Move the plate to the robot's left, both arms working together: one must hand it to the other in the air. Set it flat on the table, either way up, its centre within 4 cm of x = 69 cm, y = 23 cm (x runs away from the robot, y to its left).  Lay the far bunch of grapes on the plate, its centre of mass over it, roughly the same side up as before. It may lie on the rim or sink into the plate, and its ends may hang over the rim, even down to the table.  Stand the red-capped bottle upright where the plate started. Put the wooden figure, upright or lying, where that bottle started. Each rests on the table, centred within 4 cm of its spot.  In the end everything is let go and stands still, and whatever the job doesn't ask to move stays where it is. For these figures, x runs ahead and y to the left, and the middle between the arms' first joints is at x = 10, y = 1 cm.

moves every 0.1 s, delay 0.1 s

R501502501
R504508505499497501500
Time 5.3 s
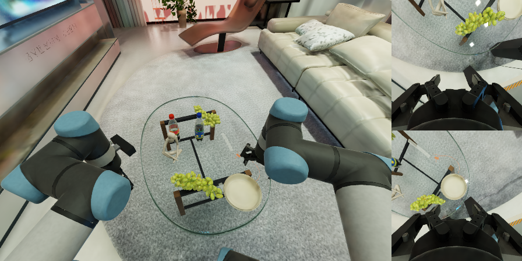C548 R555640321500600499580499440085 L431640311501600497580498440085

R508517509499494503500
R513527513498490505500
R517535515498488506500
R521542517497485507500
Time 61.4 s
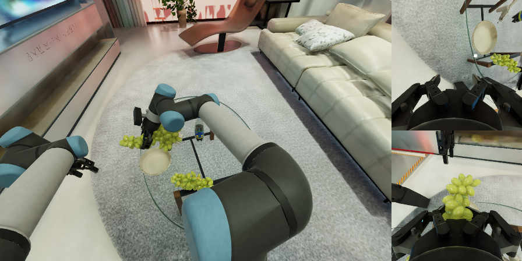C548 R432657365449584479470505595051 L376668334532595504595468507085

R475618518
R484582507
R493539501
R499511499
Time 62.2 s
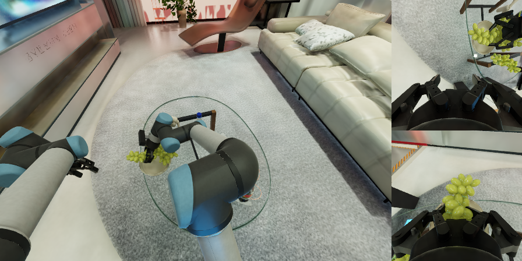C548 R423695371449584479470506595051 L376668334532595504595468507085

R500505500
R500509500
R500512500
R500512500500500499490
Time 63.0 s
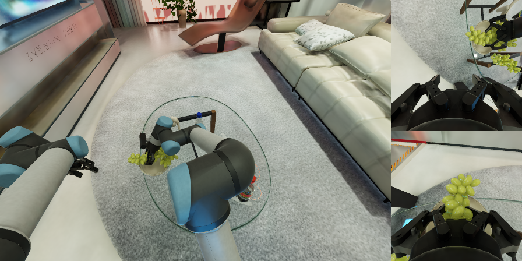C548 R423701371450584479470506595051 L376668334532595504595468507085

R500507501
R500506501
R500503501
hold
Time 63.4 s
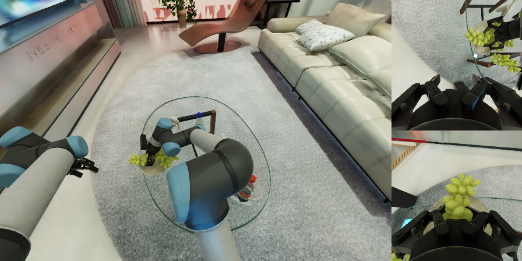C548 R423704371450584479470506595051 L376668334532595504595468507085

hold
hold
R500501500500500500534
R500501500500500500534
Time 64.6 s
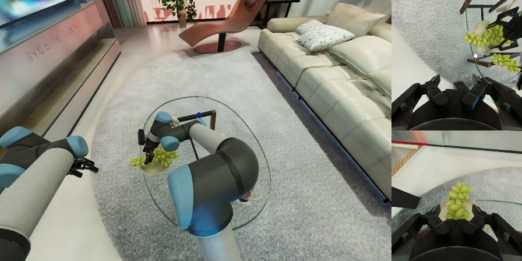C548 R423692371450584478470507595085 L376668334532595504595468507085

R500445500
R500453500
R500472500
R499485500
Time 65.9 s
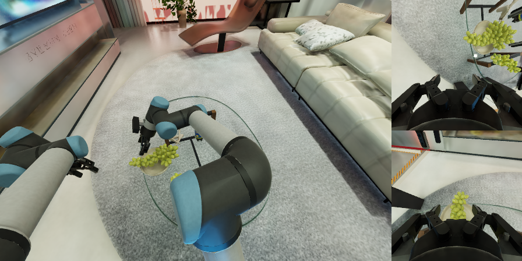C548 R423672371450584479470506595085 L376668334532595504595468507085

hold
hold
hold
hold
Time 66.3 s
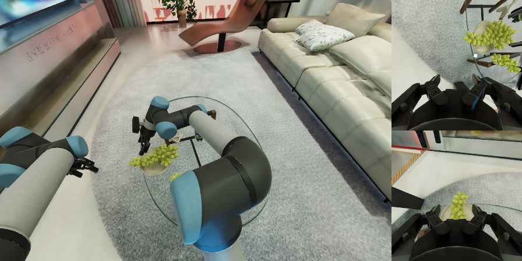C548 R423672371450584479470506595085 L376668334532595504595468507085

hold
hold
hold
hold
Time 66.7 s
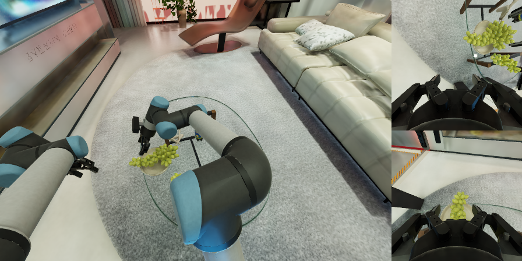C548 R423672371450584479470506595085 L376668334532595504595468507085

hold
hold
hold
hold
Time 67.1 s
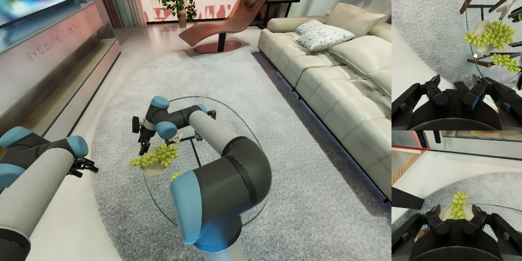C548 R423672371450584479470506595085 L376668334532595504595468507085

done
